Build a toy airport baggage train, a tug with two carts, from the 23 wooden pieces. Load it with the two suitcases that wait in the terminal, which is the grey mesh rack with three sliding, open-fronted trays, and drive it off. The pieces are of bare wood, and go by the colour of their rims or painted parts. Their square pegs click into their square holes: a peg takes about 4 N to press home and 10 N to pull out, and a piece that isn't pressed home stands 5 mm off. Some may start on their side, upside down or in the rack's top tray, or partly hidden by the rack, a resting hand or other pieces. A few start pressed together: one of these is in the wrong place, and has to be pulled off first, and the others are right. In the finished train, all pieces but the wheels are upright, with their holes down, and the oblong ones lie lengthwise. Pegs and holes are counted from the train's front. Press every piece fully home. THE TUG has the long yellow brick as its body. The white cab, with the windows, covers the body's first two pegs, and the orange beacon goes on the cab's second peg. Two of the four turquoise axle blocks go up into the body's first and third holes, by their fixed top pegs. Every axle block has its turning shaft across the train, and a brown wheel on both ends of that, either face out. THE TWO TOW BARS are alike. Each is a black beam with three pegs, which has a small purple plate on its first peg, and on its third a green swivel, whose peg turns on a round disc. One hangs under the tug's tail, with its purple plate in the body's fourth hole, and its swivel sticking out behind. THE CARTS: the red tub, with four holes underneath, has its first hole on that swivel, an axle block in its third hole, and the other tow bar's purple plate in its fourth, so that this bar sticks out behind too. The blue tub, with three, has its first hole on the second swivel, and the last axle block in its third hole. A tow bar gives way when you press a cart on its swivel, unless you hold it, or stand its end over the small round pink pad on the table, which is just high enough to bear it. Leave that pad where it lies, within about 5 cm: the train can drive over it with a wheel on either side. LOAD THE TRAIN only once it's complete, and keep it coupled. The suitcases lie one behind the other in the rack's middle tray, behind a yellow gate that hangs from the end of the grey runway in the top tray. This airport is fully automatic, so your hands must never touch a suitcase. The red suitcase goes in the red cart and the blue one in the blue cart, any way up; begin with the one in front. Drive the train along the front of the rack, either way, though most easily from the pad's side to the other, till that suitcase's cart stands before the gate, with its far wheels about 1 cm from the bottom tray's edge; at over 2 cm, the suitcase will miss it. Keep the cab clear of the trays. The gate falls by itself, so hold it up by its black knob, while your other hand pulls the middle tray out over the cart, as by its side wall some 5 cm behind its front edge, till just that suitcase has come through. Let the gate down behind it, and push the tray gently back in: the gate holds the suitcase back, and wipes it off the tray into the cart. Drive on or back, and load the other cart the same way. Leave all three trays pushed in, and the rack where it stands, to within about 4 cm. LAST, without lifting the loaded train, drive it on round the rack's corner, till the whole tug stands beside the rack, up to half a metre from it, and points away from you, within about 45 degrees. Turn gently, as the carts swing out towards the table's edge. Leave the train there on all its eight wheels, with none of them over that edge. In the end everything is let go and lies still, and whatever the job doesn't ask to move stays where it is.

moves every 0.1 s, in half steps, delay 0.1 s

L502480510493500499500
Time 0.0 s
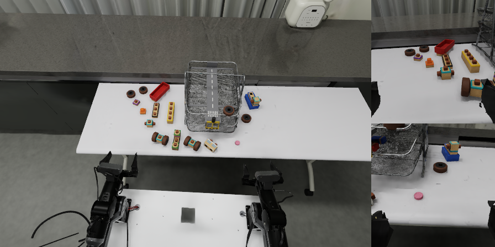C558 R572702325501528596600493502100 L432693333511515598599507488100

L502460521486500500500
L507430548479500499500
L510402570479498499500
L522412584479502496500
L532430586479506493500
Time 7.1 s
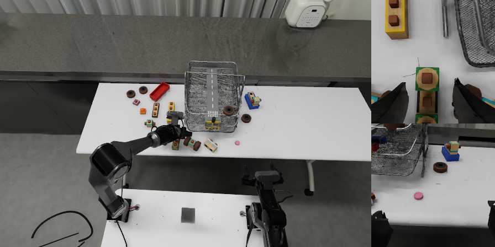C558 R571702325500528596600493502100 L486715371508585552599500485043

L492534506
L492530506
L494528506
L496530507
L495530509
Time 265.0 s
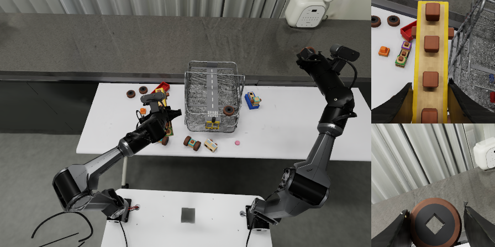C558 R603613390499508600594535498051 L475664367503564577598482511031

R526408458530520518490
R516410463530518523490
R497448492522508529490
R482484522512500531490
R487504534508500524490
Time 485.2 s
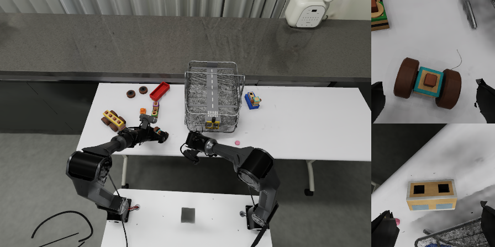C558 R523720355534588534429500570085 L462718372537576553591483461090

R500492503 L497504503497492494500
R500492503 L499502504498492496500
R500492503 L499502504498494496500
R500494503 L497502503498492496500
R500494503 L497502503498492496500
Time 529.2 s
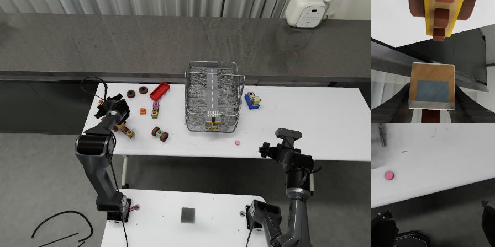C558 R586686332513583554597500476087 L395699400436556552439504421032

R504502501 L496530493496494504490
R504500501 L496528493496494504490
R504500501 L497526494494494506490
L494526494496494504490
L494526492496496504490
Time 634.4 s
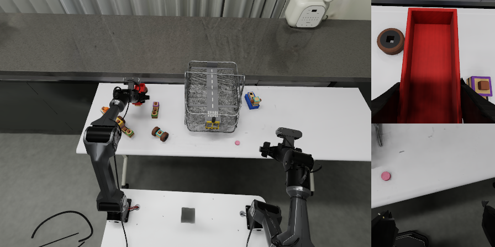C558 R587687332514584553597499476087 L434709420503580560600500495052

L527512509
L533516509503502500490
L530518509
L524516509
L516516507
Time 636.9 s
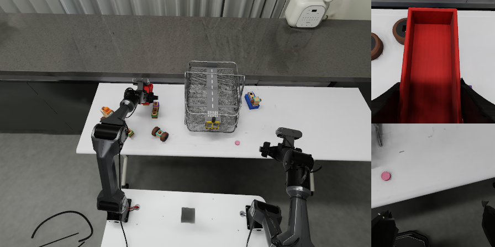C558 R587687332514584553597499476087 L444713425503578562600500494052

L536512515
L523510508
L517508505
L513504504
L513504504
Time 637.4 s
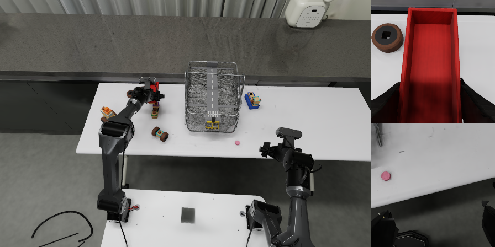C558 R587687332514584553597499476087 L452715428504578563600500494052

L511502503
L510502501
L507502498
L504502498
L503502497
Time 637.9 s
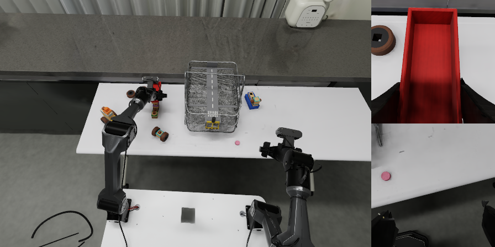C558 R587687332514584553597499476087 L454716430504578563600500494052

L501502499
hold
L497498494
L497496494
L496496493
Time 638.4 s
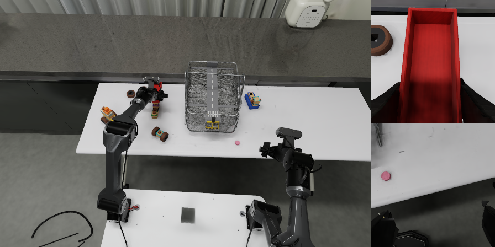C558 R587687332514584553597499476087 L455717431504578562600500494052

L496496493
L496496493
L496496493
L496496493
L497496494
L498494496
L500494497
L500492500
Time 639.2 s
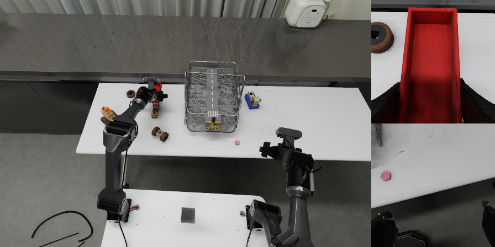C558 R587687332514584553597499476087 L455718430503579561600501494052

L500492500
L500492500
L500492500
L500492500
L500492500
L500492500
L500494500
L500494500
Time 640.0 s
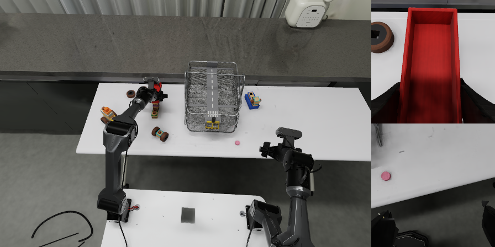C558 R587687332514584553597499476087 L455717430503579561600501494052

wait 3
L497502500
L494504500
L496506499
L496508502
L497506503
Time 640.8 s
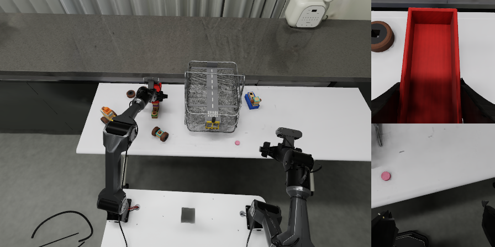C558 R587687332514584553597499476087 L455718429503579561600501494052

L499504504
L497504506
L497506506
L497508506
L497510506
L496510504
L499510504
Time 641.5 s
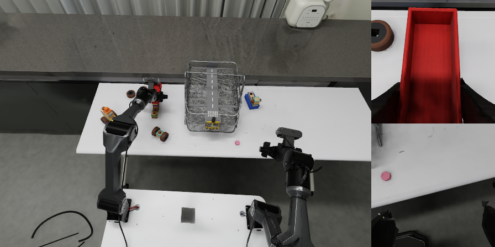C558 R587687332514584553597499476087 L455718429503579561600501494052

L499510504
L497510503
L496510504
L497510503
L497510503
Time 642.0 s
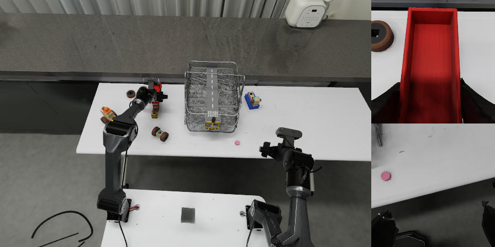C558 R587687332514584553597499476087 L455718429503579561600501494052

L497510503
L497510503
L497510503
L497508503
L497508503
L499508501
L499506501
L500506500
L501506501
L501506501
L499506501
L499506501
L499506501
L501506501
L501504501
L499506501
L499504501
L499504501
L501506501
L501504501
L501506501
L499508501
L499508501
L499510501
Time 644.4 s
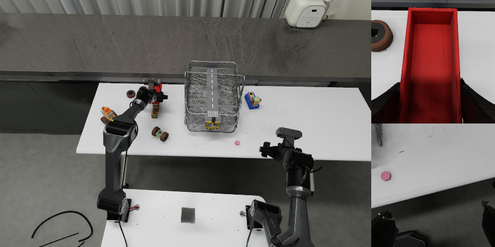C558 R587687332514584553597499476087 L455719430503579562600501494052

L501508501
L501508501
L500508500
L499506501
L499506501
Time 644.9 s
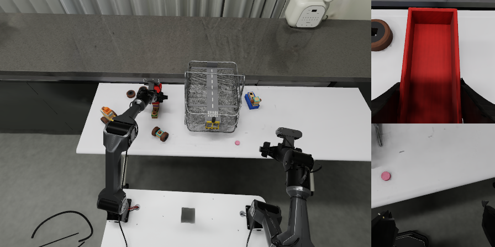C558 R587687332514584553597499476087 L455719430503579562600501494052

L499506501
L501506501
L501506501
L501506501
L499504501
L499504501
L499504501
L500504500
L501504501
L501504501
L500504500
L499504501
L499504501
L501504501
L501504501
L501504501
L500504500
L500504500
hold
L499504501
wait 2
L500504500
L500506500
L500508500
L500510500
L498538487490500502490
L495566473482498505490
L496566472482498505490
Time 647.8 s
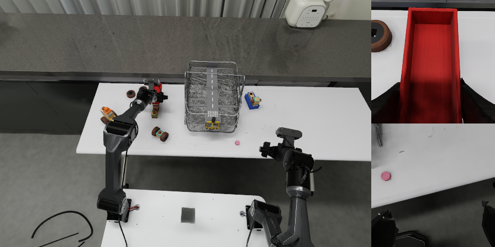C558 R587687332514584553597499476087 L455720430503578562600501494052

L491580463476498505490
L488592455472498506490
L485598452469498509490
L483604448468496514490
L482604450465496511490
L479604450463496507490
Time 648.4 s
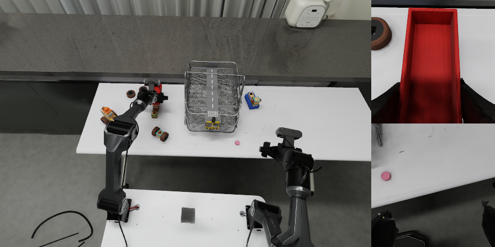C558 R587687332514584553597499476087 L455721430502579562600501495052

L482604450465498502490
L483604448469498501490
L486602448470498505490
L487602447473496508490
L489568465480498506490
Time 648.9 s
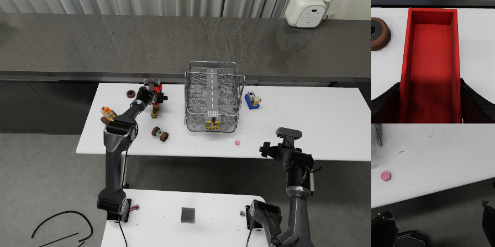C558 R587687332514584553597499476088 L455721430504578562600500493052

L491536483489496503490
L494516492493498502490
L497496500500498500490
hold
hold
hold
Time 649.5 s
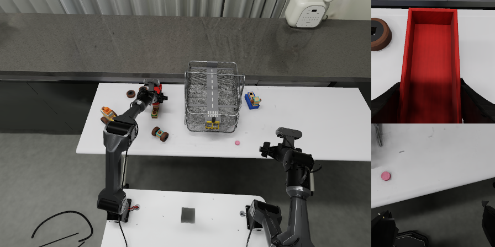C558 R587687332514584553597499476088 L455721430503578563600501494052

hold
R473498508504492501512 L500488497
R447496515509482505512 L504474496497502500490
R424498519513476510506 L500462494
R417500520516474510500 L496448493
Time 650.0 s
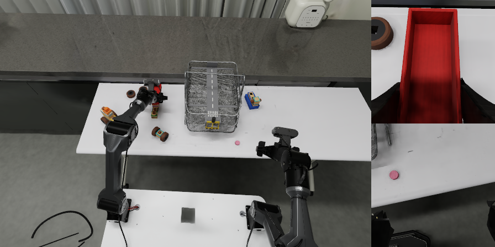C558 R582687334510583555598501482098 L454721429502579561600501494052

R420500518517476511500 L496442493
R418504519519476512500 L488436475499508499490
R418510519519476512500 L481438457496514502490
R421512519517476511500 L476446444493516502490
R420512520519476512500 L476454430490520502490
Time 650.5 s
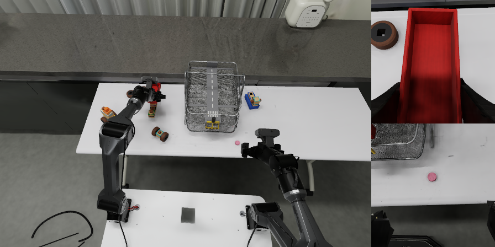C558 R565689337492578562600509501099 L453713425505581559599503488052

R418512522520474511500 L478460421492522500490
R420512523520476511500 L481464421492524500490
R418512522520474511500 L485468420494524497490
R416512522519474512500 L489470415493526496490
R418510522519474512500 L492474418494524494490
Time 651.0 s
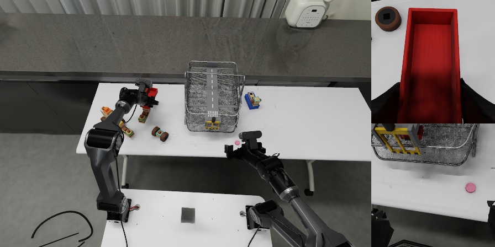C558 R548694341475570567597515520099 L447705410512584553596504473052

R421506525522476512500 L498478415496524493490
R427504527523478511500 L501482412497526492490
R433502527524482509500 L504486415497526492490
R433498524523480511500 L508500414498526490490
R430496522522480512500 L512512412500526489490
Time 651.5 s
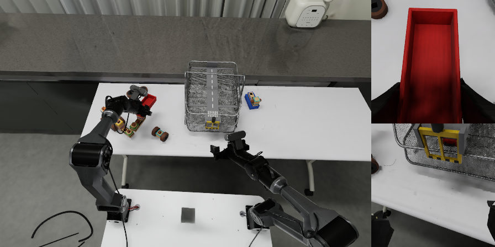C558 R534698345461562568591518536099 L445699393522584550589503455052

R438494518520480511500 L515520423500522489490
R431494512517476514500 L514526439503516489490
R420494506516470518500 L512528450503512489490
R415494499515468519500 L509530459501508490490
R410492502517466519500 L508524474498504490490
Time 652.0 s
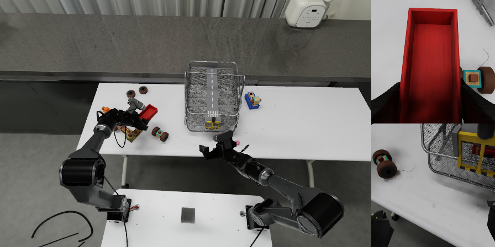C558 R521702349449555566585519550099 L446701378531581549582504442052

R408488509522470521500 L510518487497500489490
R410482513525472521500 L510514496494498489490
R416472516527474521500 L511512497494498489490
R423466517527476521500 L511514497493498490490
R427464516525478521500 L511514497491496489490
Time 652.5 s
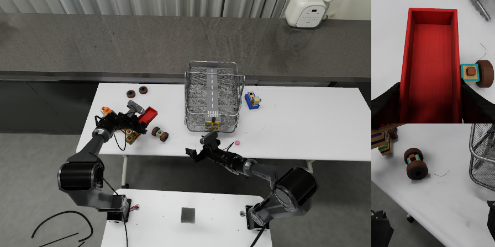C558 R504708350433547558572521566099 L445702377532580550580505440052

R428464514525478521500 L513514495491496489490
R424468513526476522500 L513514495491496489490
R424470510526476522500 L513514495491498489490
R430466510526478522500 L511514497491496489490
R439460509525482521500 L513514495491498489490
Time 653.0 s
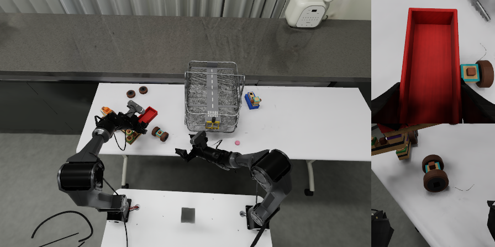C558 R491713354423538551561520577099 L445702377532580551580505440052

R456452505520486519500 L513516495491496489490
R465450502520488519500 L513514495491498489490
R468450502519490518500 L513514495491496489490
R470450502519490518500 L513516495491498489490
R473448502519492518500 L513516495491498489490
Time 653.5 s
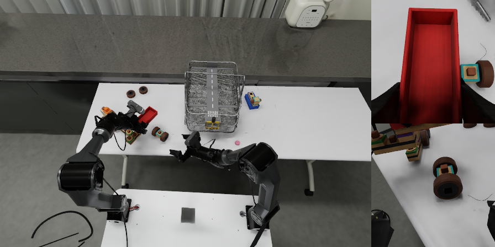C558 R484716355418533546554519582099 L445702377532580551580505440052

R472446501519492518500 L513516495491498489490
R473444502519492518500 L513516495491496489490
R473444502517492519500 L513516495491496489490
R477442501516492518500 L511516497491498492490
R483438500517494517500 L510514496491498492490
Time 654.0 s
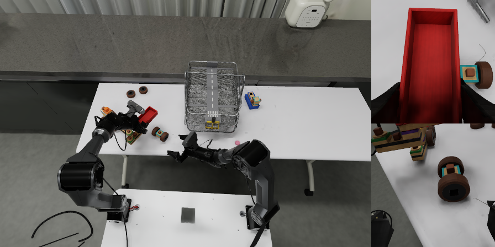C558 R481719356415530544550518585099 L445702377533580551580504441052

R486434500516496515500 L510514496491498492490
R489432500516498515500 L511514497493498493490
R489432500515498517500 L510514496493498493490
R490432502515498517500 L508514497491498492490
R490432502515498517500 L508514497493498493490
R490434502513498515500 L510514496493498493490
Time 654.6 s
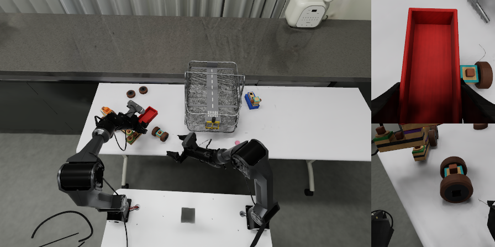C558 R480719355415530543549518585099 L445702377533580551581504441052

R490434502513498515500 L510514496493498493490
R490434502513498515500 L508514497493498493490
R490434502513498515500 L508514497493498493490
R490434499513498515500 L508514497493498493490
R490434499513498515500 L508514497493498493490
R492442500513498512500 L508514497493498493490
R493446502512498511500 L508514497493498493490
R493448502512498511500 L507512496494500494490
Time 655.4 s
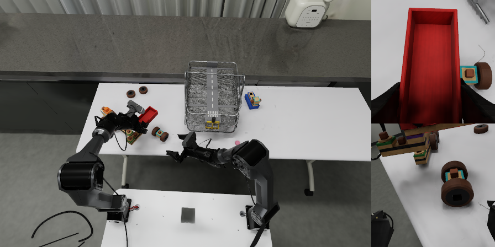C558 R480718356414528543548518586099 L446702377533580550581503441052

R494448500512498511500 L504510496496500496490
R494450500510500512500 L504508496
R494450500510500512500 L504508496
R494450500512500511500 L504506496
R494452500510500510500 L503506497
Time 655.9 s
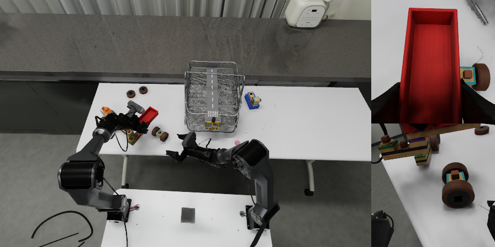C558 R479717355414527543548517586099 L446703377534579550582501442052

R496452502510500510500 L503506497
R496452502510500510500 L503506497
R496452502510500510500 L503506497
R497452503509500511500 L503506497
R497452503509500511500 L503506497
R496452502510500510500 L503504497
R496452502509500511500 L503504497
R496452502509500511500 L503502497
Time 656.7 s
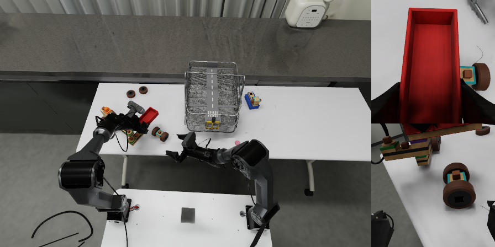C558 R479717355414527542548517586099 L446703377535580550582500442052

R496452502510500510500 L503502497
R494452500510500510500 L514506491
R496452502510500510500 L527508487
R496452502509500511500 L542512482
R497452503509500511500 L550512482500500503490
R496452502510500510500 L552512483
R496452502509500511500 L545508488502498504490
